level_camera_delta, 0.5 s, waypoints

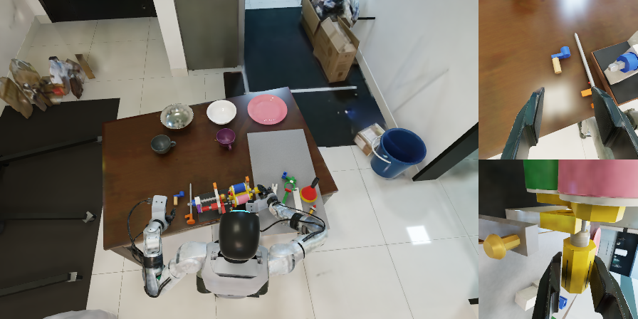R 95 1150 530, -43 47 77, -10 -87 47, 27. L -287 1085 408, 11 62 78, 99 -1 -13, 49. Camera 1235, 0 86 51, 100 0 0

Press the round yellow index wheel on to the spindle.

R501488496498499499489 L500500500500500500501
